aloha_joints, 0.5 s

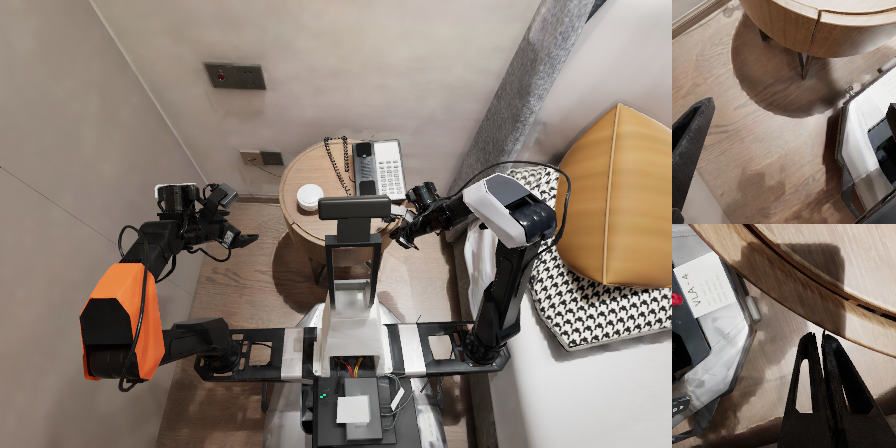R joints 26 102 -42 -5 16 -38, 285 -138 120, 18 48 -86, 92 -40 -2, 5. L joints 0 63 -49 30 -24 32, 245 266 289, 49 -41 -77, -64 -77 0, 100. Camera -133 28 992, 47 0 -88, -3 -100 -2
[-0.001, 1.105, -0.862, 0.523, -0.427, 0.553, 0.99, 0.455, 1.774, -0.727, -0.094, 0.279, -0.667, 0.04]

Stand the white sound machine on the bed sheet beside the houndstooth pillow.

[-0.001, 1.105, -0.862, 0.523, -0.427, 0.553, 1.00, 0.561, 1.581, -0.798, 0.119, 0.223, -0.580, 0.44]
